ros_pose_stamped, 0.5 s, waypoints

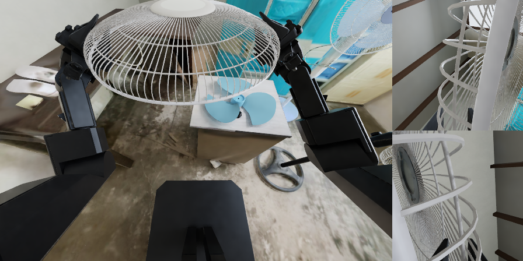R 582 -132 385, -1 81 59, 7 -59 81, 15. L 561 241 383, 7 -80 60, 5 -60 -80, 19. Base. Camera 220 24 483, 50 -1 -87, -1 -100 0
right_pose: {position: {x: 0.5817, y: -0.1321, z: 0.3846}, orientation: {x: -0.010, y: -0.453, z: -0.891, w: 0.035}}
right_gripper: {position: 0.0146}
left_pose: {position: {x: 0.5608, y: 0.2415, z: 0.3833}, orientation: {x: -0.019, y: 0.446, z: -0.894, w: 0.037}}
left_gripper: {position: 0.0190}
base: {forward: 0.0000, left: 0.0000, turn_left: 0.000}

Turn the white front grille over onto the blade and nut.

right_pose: {position: {x: 0.5830, y: -0.1309, z: 0.3807}, orientation: {x: -0.012, y: -0.457, z: -0.889, w: 0.037}}
right_gripper: {position: 0.0000}
left_pose: {position: {x: 0.5567, y: 0.2723, z: 0.3640}, orientation: {x: -0.046, y: 0.437, z: -0.896, w: 0.061}}
left_gripper: {position: 0.0549}
base: {forward: 0.0000, left: 0.0000, turn_left: -0.001}
